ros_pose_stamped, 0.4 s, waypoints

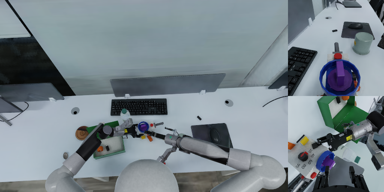R 384 -27 218, 42 73 -54, 6 58 81, 45. L 451 30 86, 18 -83 -53, -98 -22 1, 54. Camera 55 -5 1252, 50 0 -87, -4 -100 -2
right_pose: {position: {x: 0.3835, y: -0.0274, z: 0.2180}, orientation: {x: 0.124, y: 0.870, z: 0.443, w: 0.180}}
right_gripper: {position: 0.0446}
left_pose: {position: {x: 0.4510, y: 0.0295, z: 0.0858}, orientation: {x: 0.683, y: -0.545, z: 0.378, w: 0.306}}
left_gripper: {position: 0.0539}

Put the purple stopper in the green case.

right_pose: {position: {x: 0.3953, y: -0.0081, z: 0.2183}, orientation: {x: -0.007, y: 0.945, z: 0.248, w: 0.214}}
right_gripper: {position: 0.0456}
left_gripper: {position: 0.0134}
